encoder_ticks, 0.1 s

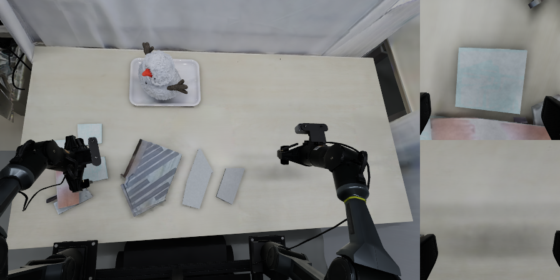R joints -16 86 -54 8 48 -23, 307 -370 155, 26 1 -97, 3 -100 0, 98. L joints 1 99 -46 -9 42 85, 274 286 66, 3 -10 -99, -97 -23 -1, 98. Camera 154 -1 871, 25 -13 -96, -1 -99 13
1862,3031,1432,2137,2591,1789,98,2054,3172,1524,1943,2523,3020,98

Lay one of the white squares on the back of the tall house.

1862,3031,1432,2137,2591,1789,99,2042,3200,1541,1933,2478,3019,100
